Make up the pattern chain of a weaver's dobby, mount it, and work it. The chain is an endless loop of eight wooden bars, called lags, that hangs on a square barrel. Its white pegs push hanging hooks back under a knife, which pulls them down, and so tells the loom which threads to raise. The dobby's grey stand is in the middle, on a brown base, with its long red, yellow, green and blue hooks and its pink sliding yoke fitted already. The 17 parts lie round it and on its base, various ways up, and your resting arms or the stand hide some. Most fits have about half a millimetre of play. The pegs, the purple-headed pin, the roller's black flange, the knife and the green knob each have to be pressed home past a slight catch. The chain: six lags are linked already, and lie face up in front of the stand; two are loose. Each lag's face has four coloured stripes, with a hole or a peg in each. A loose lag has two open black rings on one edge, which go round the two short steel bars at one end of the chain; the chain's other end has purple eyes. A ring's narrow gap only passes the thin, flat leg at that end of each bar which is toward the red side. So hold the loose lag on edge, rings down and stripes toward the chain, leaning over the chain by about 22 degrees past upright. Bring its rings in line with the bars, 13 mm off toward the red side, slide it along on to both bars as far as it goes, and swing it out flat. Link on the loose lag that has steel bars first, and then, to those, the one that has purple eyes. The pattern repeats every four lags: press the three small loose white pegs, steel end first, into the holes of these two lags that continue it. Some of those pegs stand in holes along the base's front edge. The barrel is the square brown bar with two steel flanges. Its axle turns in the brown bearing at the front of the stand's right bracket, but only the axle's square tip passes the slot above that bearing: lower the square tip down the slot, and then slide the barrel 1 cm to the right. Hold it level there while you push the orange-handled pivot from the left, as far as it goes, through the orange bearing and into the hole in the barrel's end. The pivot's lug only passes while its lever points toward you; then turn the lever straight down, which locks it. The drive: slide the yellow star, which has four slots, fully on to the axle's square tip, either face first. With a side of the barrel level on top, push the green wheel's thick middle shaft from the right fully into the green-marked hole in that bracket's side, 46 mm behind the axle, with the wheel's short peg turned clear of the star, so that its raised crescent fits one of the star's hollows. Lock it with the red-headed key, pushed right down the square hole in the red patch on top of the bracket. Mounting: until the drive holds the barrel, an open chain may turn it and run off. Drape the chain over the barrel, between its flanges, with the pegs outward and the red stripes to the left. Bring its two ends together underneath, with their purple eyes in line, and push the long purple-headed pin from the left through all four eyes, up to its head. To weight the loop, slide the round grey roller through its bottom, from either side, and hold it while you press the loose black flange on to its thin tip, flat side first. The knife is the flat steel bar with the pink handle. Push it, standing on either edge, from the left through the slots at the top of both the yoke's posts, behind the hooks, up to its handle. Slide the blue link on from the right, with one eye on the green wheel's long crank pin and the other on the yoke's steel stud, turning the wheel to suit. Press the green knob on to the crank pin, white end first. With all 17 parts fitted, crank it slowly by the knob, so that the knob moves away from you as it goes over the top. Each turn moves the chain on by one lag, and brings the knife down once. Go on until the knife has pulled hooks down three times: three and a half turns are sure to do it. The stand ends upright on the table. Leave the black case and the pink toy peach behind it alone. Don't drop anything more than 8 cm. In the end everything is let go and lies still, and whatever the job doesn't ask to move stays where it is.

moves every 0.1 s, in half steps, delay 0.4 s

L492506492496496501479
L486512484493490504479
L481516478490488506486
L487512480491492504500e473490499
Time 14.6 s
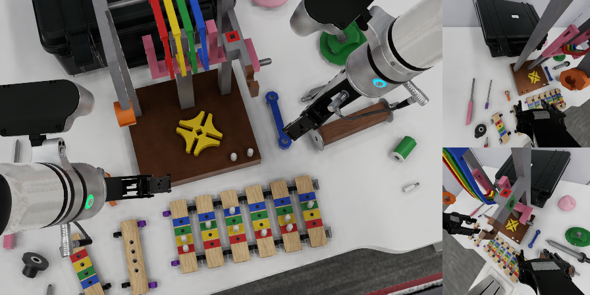C570 R527675329466594505563519576062e584605282 L475675305525592530597474500062e449610229

L485512481491492504500e466488501
L478514481492492506500
L481514480492490506500
L481516478490488506500
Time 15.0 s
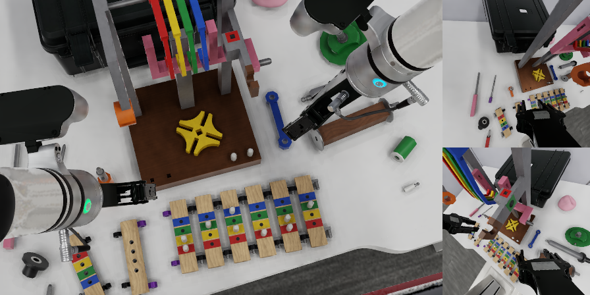C570 R527675329466594505563519576062e584605282 L472677302521594527597476508042e449610229

L485514479490490506500e484492504
L485514479490490506500e478490504
L481514480490492506500
L481514480490490506500
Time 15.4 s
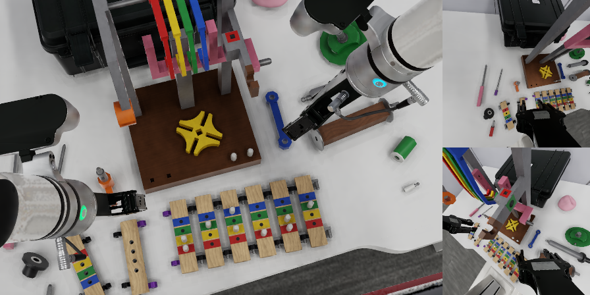C570 R527675329466594505563519576062e584605282 L468679299516596523597480516042e445609229

L479514478490490506500
L483514479493490504500
L486514482493490504500
L486514482491492504500e486492506
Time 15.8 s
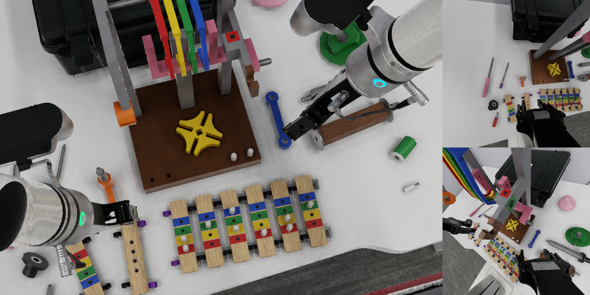C570 R527675329466594505563519576062e584605282 L465682295511598517596485524042e443608230

L488510482491492504500e483490510
L485508487495494505500
L489508489495494503500
L487508486495494503500
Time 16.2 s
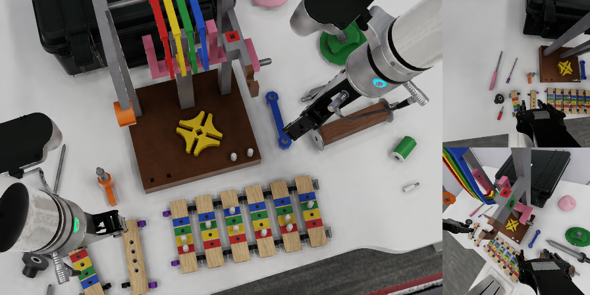C570 R527675329466594505563519576062e584605282 L462685291507599512594489532042e444608230

L489508487495494503500
L491508489495496503500
L494506492e490494507
L496504493496496501500e488492507
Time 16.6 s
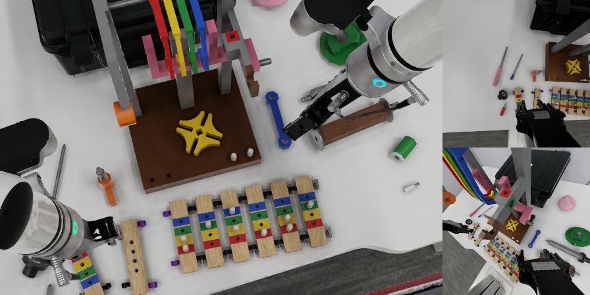C570 R527675329466594505563519576062e584605282 L460686288505600508593493537042e442607231

L493504494
L493504494498498501500
L493504494498496501500
L493504494
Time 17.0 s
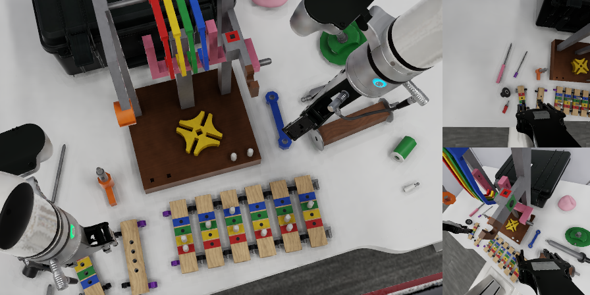C570 R527675329466594505563519576062e584605282 L458688286503600506592495540042e441606231

L495504495497498503500
L496504493
L498504493496498501500
L495504495e490494506
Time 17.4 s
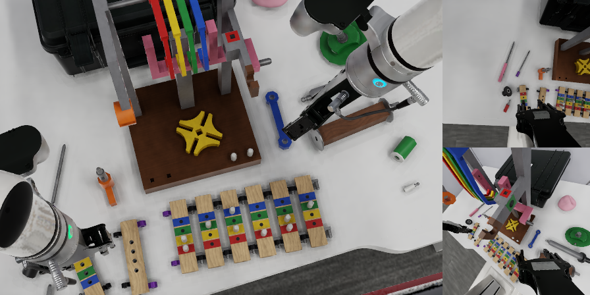C570 R527675329466594505563519576062e584605282 L457688286502600504591496542042e441606231

L497502495498496501500e490494506
L495502496
L495502496
L495504496498498501500
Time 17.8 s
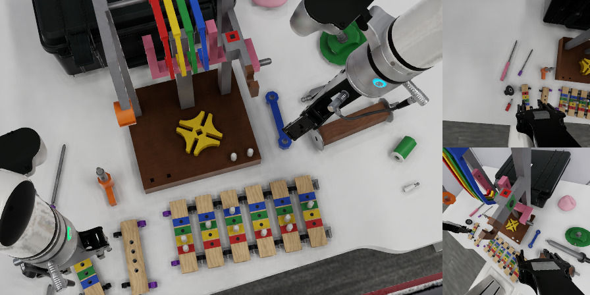C570 R527675329466594505563519576062e584605282 L456689284501600502590498543042e441606232

L495504495
L497502495
hold
hold
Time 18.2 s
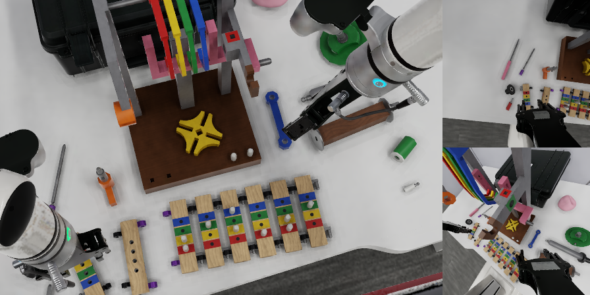C570 R527675329466594505563519576062e584605282 L455690284500600501589499545042e439605232

hold
hold
L498510499498498499500
L498518499
